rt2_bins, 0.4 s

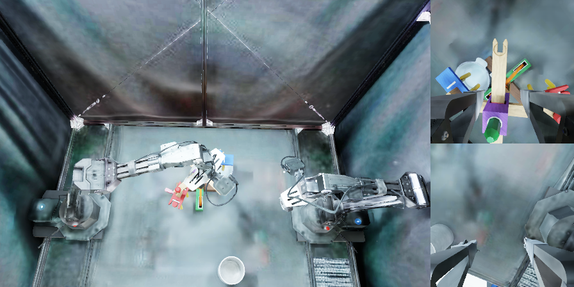R 0 -310 251, 0 14 -99, 36 -92 -13, 51. L 79 -20 272, 0 -15 -99, -75 66 -10, 43. Camera -253 -18 1228, 43 -3 -90, 1 -100 3

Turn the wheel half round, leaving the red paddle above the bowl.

0 128 128 128 128 128 128 37 128 126 118 130 125 126 79
